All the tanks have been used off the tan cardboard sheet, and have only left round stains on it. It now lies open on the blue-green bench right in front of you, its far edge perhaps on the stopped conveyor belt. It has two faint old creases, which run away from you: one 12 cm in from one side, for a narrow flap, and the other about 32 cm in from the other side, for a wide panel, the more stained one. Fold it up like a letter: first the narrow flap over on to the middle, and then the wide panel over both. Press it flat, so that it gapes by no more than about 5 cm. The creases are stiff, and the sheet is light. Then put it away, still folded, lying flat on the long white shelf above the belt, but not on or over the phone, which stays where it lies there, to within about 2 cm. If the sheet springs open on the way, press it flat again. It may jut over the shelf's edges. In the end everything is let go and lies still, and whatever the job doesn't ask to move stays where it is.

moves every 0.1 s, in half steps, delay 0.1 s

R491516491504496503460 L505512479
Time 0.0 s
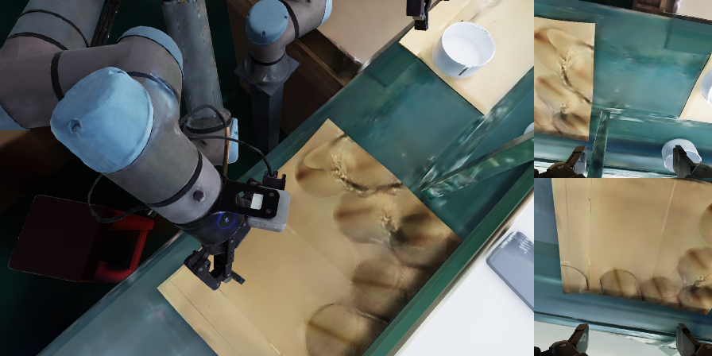C574 R497625252540586467559503580087 L582628367537588469562501578088

R483530484507494505460 L511526458499502503500
R461560469515486508460 L518554415499504503500
R443586458521480509490 L524578380498506505500
R422610451527474508460 L523602349499508507500
R406626448531470506460 L521618328500510509500
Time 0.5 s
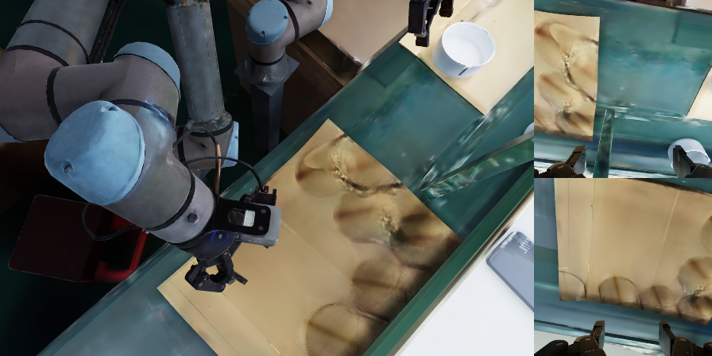C574 R492633249539589475554500584047 L584634356535588468564503577088

R392636451530466502460 L514628315500510509500
R381642455529464496460 L508634307501510511500
R372644464527464490466 L501636302502508508500
R364646471524464485480 L495636301504506507500
R361644482517468482492 L494636299504504503500
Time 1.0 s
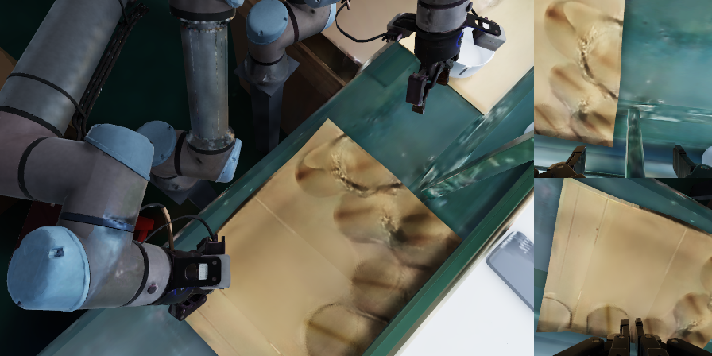C574 R476651242541591495540488591007 L586651330530590467567505574088

R357644488514470479493 L495634301505504497500
R360640498508472477500 L495634301505504493500
R363636503503474476500 L494632299503502489500
R367630510500476475500 L491634301502502483500
R372626514497480474500 L489636302501502481500
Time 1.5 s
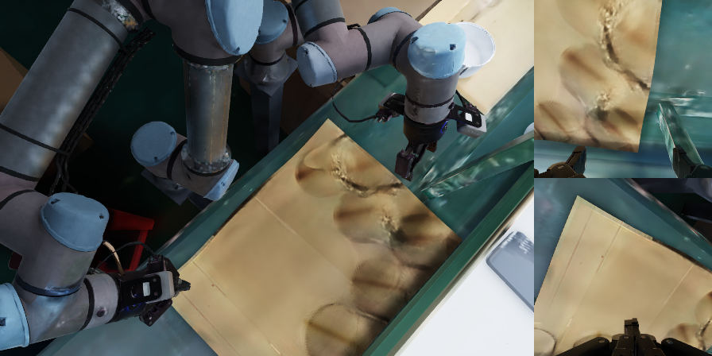C574 R453675240551586509522478595000 L586674297531590469569502573088

R375620517493482474500 L484638302500502479500
R376616519490482473500 L483638303499502478500
R378610522488484473500 L483638303499502480500
R379608524488484473500 L483638303499502482500
R380604526486486474500 L484638302500502487500
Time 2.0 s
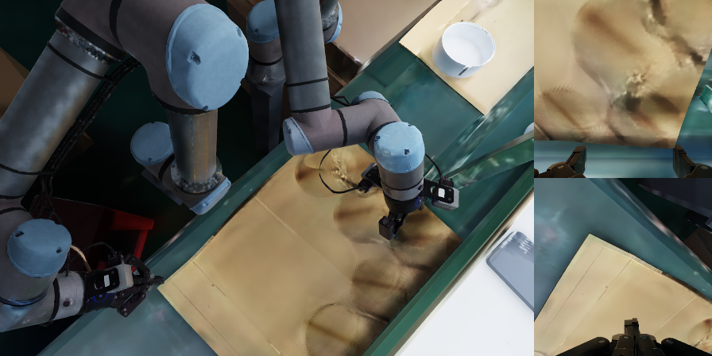C574 R434692242561578511509479597000 L583694267540586469569494572088

R382602525485486472500 L487638303500502491500
R381600528483486473500 L495638301502502499500
R381600528482486471500 L504636300503504505500
R380602530480486472500 L515632304508504514500
R380604530480488472500 L527630309509504520500
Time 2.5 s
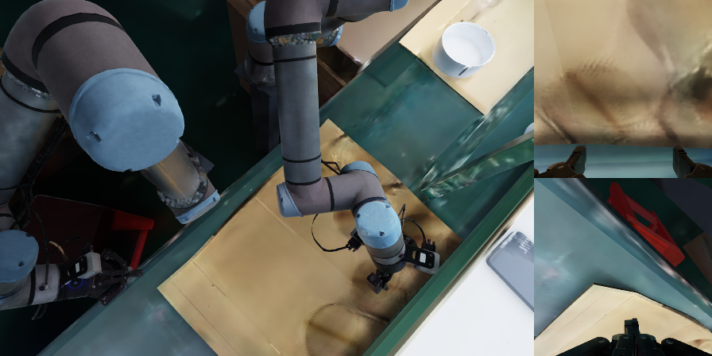C574 R416708246571569510499487599000 L582714237541586469570493571088

R387598531480488475500 L536616331511504524500
R399594532481490476500 L542604350509504525500
R418578528482492480500 L540584383508504523500
R434566524485494485500 L536568410506502520500
R455546517490496490500 L526546443503502514500
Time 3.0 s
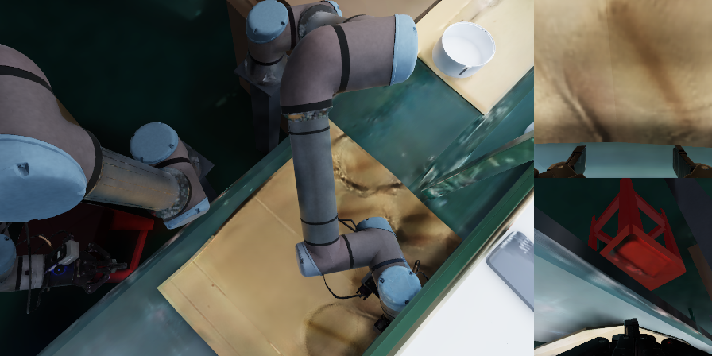C574 R402720250579561508493496600000 L587729215531591472572497569088

R472528511494498494500 L516530466503502510500
R483516507 L509516484
R490508503 L505510493
R494504501 L503506496
R496502500 L502504499
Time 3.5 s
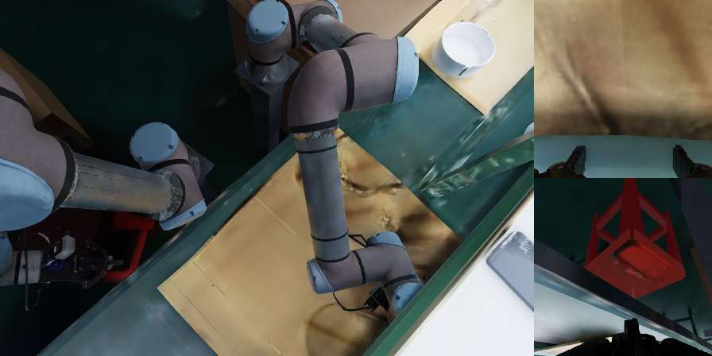C574 R398725252581559507492500600000 L589733210526593473573500569088

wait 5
L500502500
L500504500
L500508500
L500512500
L500514500
L500512500
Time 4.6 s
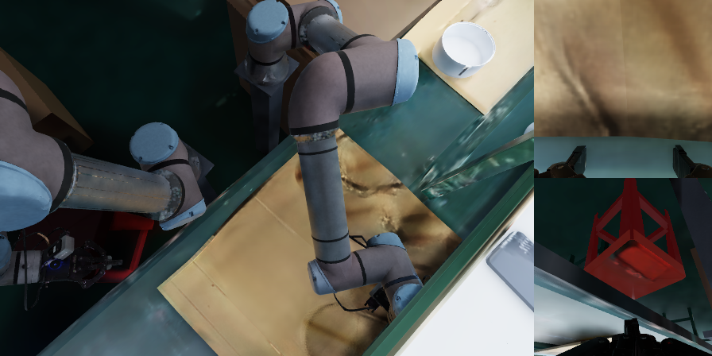C574 R397725252581559507492500600000 L590734209525593473573500569088

L500510500
L500508500
L500508500
L500506500
L500504500
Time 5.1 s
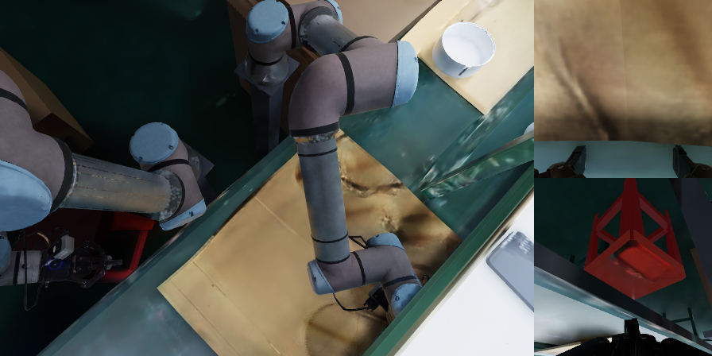C574 R397725252581559507492500600000 L590736209525593473573500569088

hold
hold
L499500503
L499500503
L497498504
L497492504
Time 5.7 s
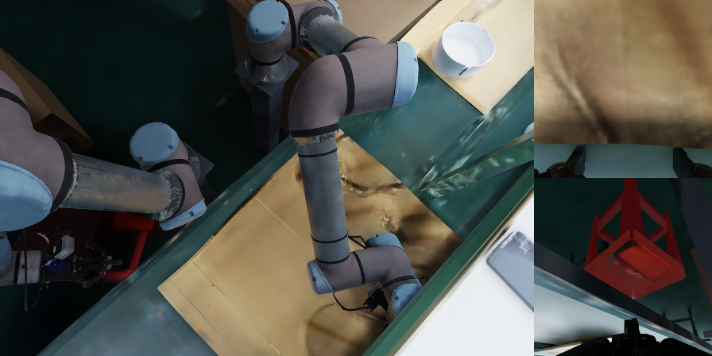C574 R398725252581559507492500600000 L590737210525593473573500569088

L487490514
L477488524
L460490540
L449492552
L440492562
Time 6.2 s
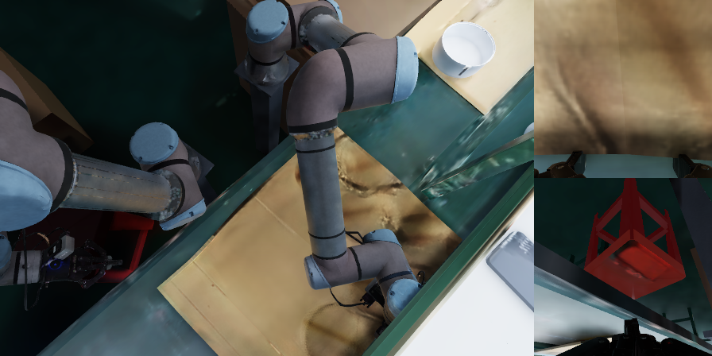C574 R398725252581559507492500600000 L587737214525593473573500569088

L436492566
L431494571
L430494572
L430494572
L430494572
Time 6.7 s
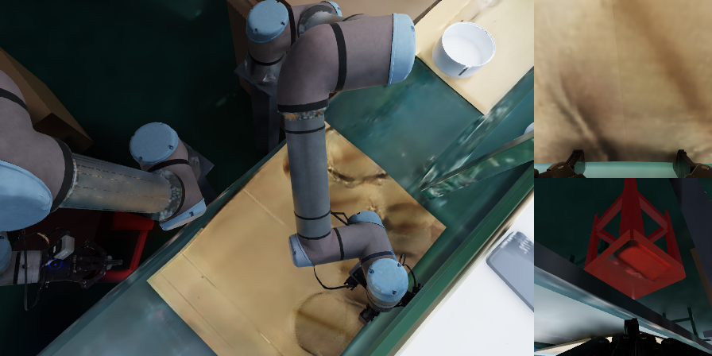C574 R398725252581559507492500600000 L577736224525593473573500569088

L437494565
L444494557
L463494540
L475494525
L487494514
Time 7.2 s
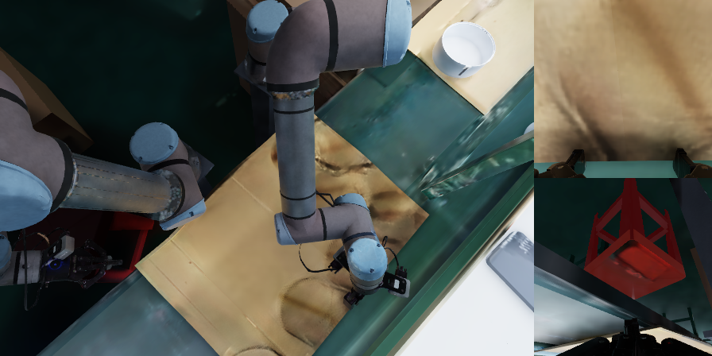C574 R398725252581559507492500600000 L569736232525593473573500569088

L492494506
L496496502
L497496499
L499496498
L499496498
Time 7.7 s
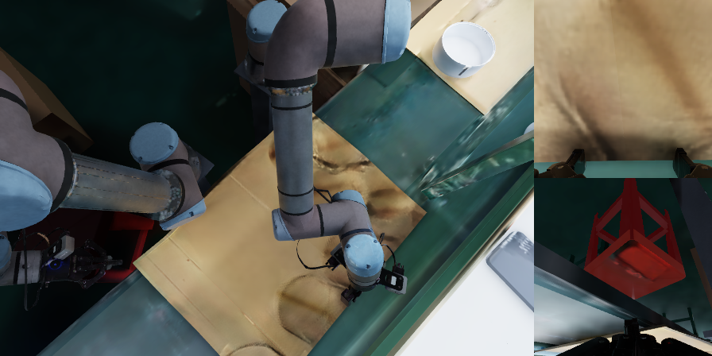C574 R398725252581559507492500600000 L568736234525593473573500569088

hold
hold
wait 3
L501492497
L503482496
L501468497
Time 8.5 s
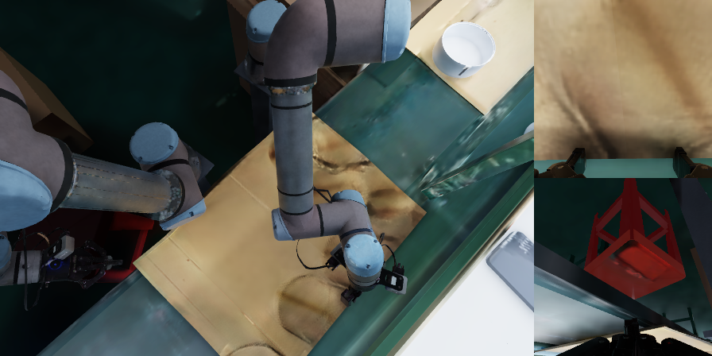C574 R398725252581559507492500600000 L568735234525593473573500569088

L500454500
L469442510496516500460
L440434519491534500460
L392438535485560501460
L356444548480580501490
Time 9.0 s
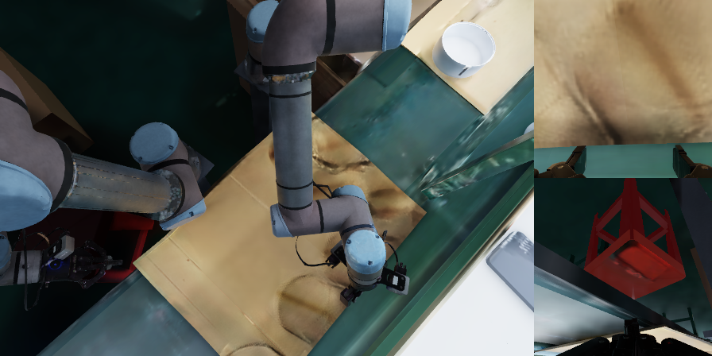C574 R398725252581559507492500600000 L565728234524592470577501564082

L328458560479596502460
L313470571477606503460
L304482578474610503460
L299490583471612502460
L298498588469612501460
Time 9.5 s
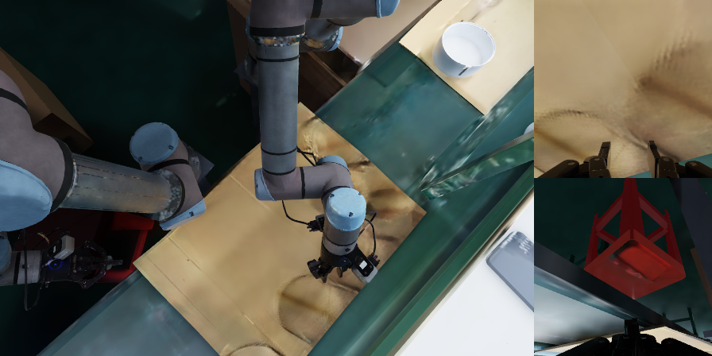C574 R398725252581559507492500600000 L536722244500588452599508514027

L297504591466610500473
R509506491499498494500 L301514591466608500488
R518514483500498487500 L306524591467606497493
R528522471500496479500 L327534584471594497500
R536528465502494474500 L348546577476582497500
